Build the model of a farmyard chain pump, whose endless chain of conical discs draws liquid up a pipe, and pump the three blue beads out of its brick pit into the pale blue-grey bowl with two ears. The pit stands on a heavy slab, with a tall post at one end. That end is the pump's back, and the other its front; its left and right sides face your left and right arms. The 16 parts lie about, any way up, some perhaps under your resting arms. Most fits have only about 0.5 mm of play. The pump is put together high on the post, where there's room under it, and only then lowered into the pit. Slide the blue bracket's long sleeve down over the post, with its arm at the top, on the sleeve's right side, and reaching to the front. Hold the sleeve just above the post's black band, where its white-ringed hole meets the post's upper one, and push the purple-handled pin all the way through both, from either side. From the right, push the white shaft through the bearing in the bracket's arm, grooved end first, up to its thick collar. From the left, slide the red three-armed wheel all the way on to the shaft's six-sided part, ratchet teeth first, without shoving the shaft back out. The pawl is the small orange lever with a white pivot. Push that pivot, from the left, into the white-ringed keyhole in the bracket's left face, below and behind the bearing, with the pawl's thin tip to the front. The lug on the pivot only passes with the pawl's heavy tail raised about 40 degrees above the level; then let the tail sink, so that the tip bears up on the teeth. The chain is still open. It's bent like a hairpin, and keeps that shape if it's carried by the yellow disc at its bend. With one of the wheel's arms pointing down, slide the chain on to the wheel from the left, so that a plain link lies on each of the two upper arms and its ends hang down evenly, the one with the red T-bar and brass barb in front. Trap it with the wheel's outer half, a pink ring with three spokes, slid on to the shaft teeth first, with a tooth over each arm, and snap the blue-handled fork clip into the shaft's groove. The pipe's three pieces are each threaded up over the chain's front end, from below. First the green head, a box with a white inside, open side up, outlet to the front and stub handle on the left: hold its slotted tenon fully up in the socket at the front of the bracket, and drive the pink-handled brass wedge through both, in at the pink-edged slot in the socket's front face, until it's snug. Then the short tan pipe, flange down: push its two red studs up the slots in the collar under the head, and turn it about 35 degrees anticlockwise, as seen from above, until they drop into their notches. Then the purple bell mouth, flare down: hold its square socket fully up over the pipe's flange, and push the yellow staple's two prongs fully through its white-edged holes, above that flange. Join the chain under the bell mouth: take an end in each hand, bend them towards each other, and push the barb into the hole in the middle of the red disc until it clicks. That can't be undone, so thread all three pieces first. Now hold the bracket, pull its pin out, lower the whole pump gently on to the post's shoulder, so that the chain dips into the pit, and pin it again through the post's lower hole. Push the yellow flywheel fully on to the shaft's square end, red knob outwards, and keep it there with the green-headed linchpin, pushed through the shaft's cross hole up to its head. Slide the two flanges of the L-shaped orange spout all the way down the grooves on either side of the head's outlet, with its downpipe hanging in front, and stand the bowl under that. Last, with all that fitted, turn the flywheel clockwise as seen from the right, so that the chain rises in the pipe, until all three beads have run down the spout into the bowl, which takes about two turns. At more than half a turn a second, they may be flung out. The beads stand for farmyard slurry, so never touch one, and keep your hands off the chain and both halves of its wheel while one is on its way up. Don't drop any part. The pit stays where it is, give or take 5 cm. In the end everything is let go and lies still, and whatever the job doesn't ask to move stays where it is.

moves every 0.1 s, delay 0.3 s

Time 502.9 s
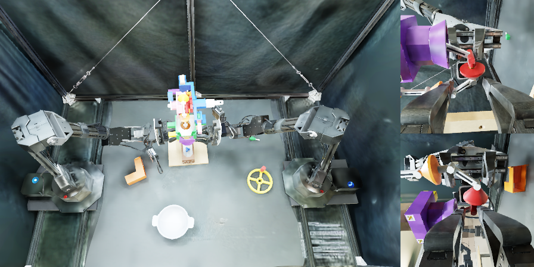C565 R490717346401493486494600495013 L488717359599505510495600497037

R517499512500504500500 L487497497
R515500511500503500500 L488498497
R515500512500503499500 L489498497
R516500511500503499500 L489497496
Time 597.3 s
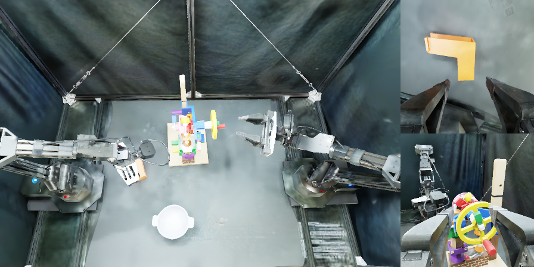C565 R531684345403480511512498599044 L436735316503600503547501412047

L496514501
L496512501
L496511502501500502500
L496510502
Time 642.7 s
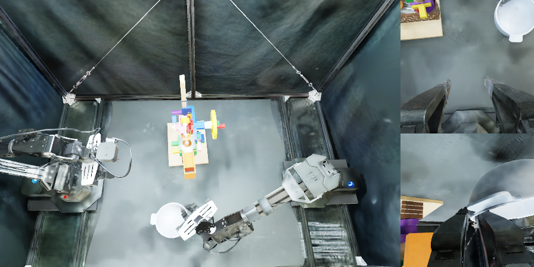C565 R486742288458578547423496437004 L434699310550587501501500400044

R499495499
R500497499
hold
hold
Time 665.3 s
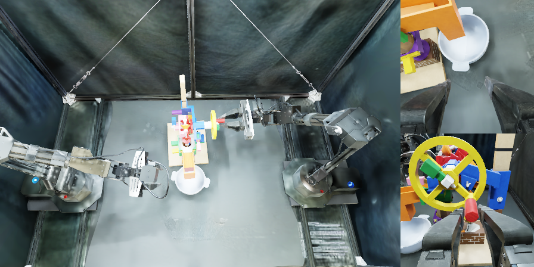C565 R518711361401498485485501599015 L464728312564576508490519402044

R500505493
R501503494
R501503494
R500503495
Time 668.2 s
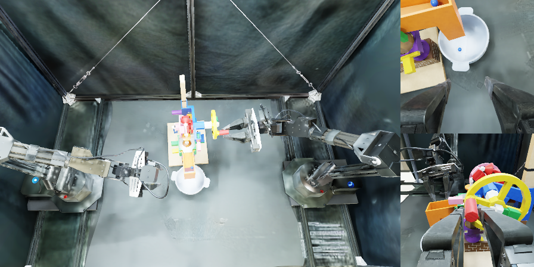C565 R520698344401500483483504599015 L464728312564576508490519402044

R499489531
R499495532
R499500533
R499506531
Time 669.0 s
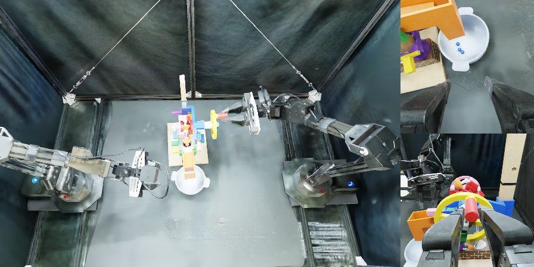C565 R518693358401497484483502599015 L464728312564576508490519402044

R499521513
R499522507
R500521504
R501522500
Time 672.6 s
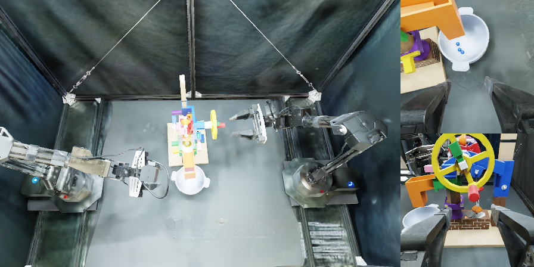C565 R530714358401499483483502599049 L464728312564576508490519402044

R510499502
R509500502
R507499502
R504499502
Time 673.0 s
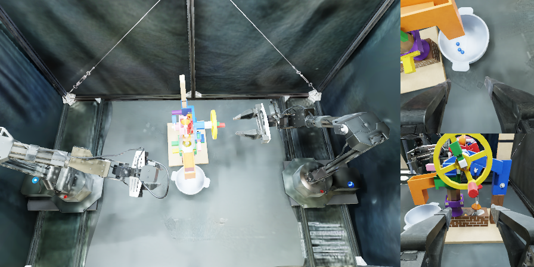C565 R533713358401499483483501599049 L464728312564576508490519402044

R502499501
R502500501
R502500502
R502499502
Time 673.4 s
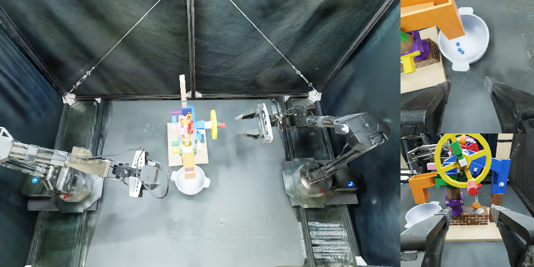C565 R535713359401499483483501599049 L464728312564576508490519402044

R501499501
hold
hold
hold
hold
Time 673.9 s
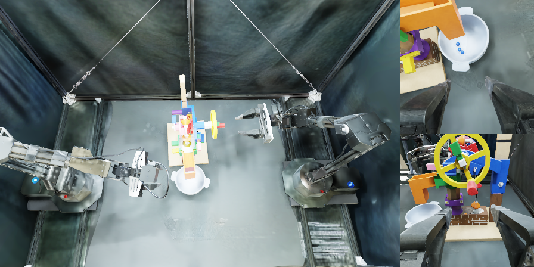C565 R535713359401499484484502599049 L464728312564576508490519402044

hold
hold
hold
hold
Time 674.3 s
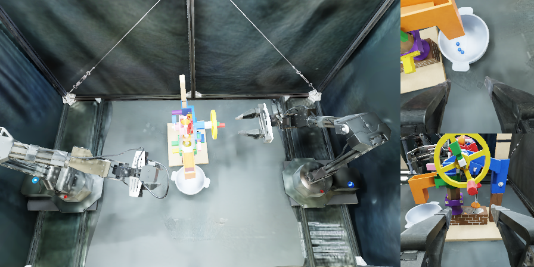C565 R535713359401499484484502599049 L464728312564576508490519402044

hold
hold
hold
hold
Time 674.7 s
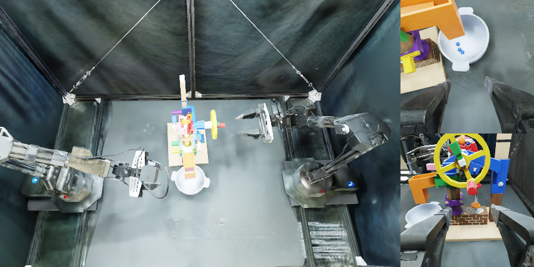C565 R535713359401499484484502599049 L464728312564576508490519402044

hold
hold
hold
hold
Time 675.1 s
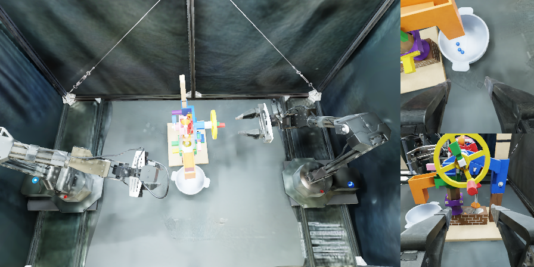C565 R535713359401499484484502599049 L464728312564576508490519402044

done
